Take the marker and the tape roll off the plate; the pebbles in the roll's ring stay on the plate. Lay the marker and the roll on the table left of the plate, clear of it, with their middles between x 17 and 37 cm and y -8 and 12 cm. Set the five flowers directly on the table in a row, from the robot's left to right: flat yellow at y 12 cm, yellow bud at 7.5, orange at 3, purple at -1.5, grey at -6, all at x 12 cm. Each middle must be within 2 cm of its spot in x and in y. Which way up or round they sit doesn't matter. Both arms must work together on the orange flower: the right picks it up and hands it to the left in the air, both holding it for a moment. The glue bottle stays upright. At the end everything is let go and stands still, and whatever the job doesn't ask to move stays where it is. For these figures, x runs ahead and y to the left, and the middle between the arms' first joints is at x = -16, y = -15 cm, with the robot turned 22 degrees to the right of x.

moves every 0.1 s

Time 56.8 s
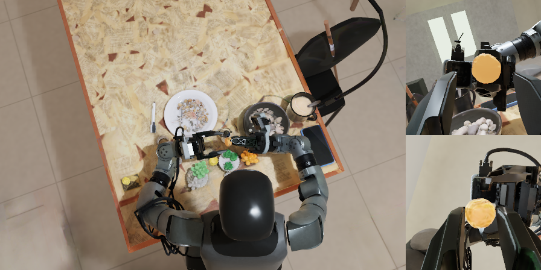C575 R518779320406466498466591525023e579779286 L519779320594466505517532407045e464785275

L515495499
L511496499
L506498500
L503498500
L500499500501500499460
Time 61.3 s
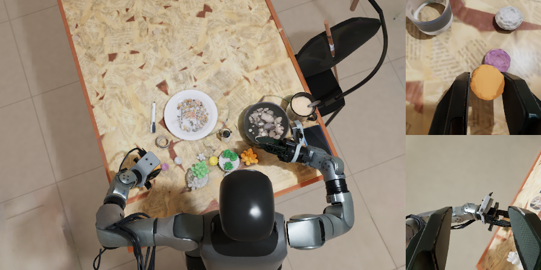C575 R539778320404482524497585552044e594778268 L465825311550576541565499424024e444755258

L490517494496500505490
L492509496498500503490
L493504496498500503490
L494502497
L495502497
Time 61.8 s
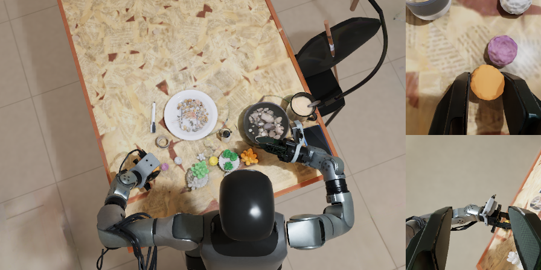C575 R539778320404482524497585552044e594778268 L464828310548578539565499424024e445757258

L495501498
L495501499
L496500499
L498500500
hold
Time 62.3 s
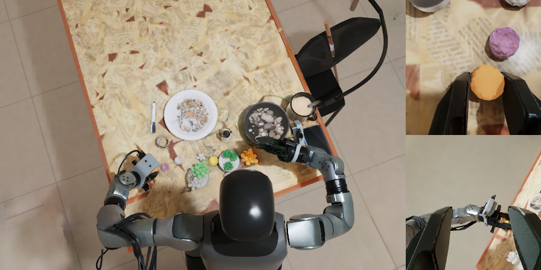C575 R539778320404482524497585552044e594778268 L463828310547580539565499424024e445756258

hold
hold
L501490501500500500516
L502480501500500500516
L521469503498506504514
L541464508497511508500
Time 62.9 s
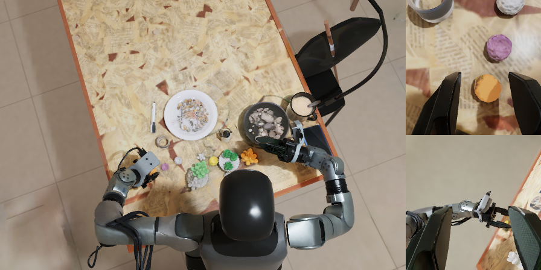C575 R539778320404482524497585552044e594778268 L465821310544583535560502420039e445751262

L558470508494517513500
L564480505491518515500
L561489501489520520500
L552496494486520525500
L546505489484519528500
